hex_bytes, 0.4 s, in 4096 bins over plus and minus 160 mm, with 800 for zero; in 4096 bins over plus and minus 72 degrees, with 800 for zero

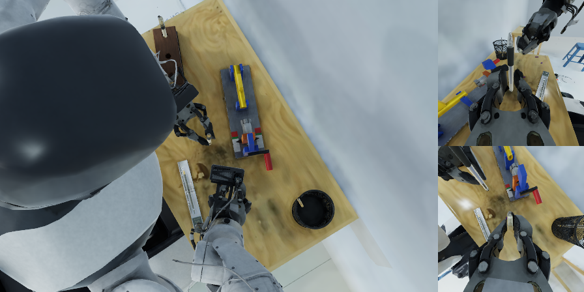R 31 1244 108, 12 71 69, 99 -2 -15, 14. L -24 1244 218, 71 1 -70, -70 0 -71, 10. Camera 1359, 0 99 16, 100 0 0

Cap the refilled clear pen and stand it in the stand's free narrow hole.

BA26927A37E9AAF822FFF800800800800800800FFF
